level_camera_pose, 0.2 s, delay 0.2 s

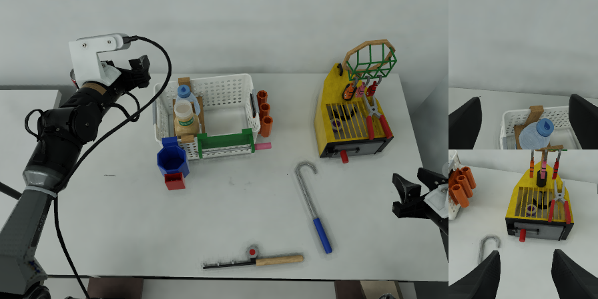R 323 587 226, -15 57 80, 98 0 19, 41. L -208 532 455, 17 42 89, 97 -23 -7, 71. Camera 854, -2 90 44, 100 3 0
R581647306485557580598500519041 L448633364517542589597477493071

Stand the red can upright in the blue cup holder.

R581647306485557580598500519042 L436634371507548588598480503076
